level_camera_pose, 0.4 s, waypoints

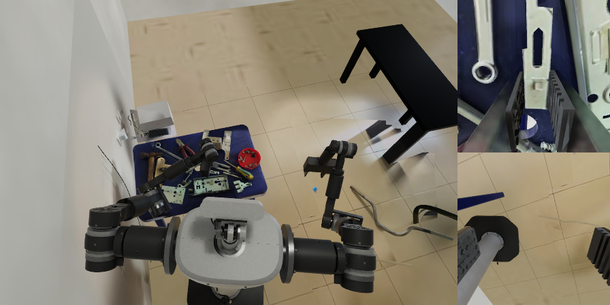R 464 1320 622, -3 100 -1, 100 3 -7, 80. L -92 1377 668, -1 100 -1, -16 -1 -99, 18. Camera 1401, 1 87 49, 100 -2 0
R616830405497600499600503493080 L477844417499600499484499401018

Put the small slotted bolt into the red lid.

R617830406 L482832419500600500484500401012
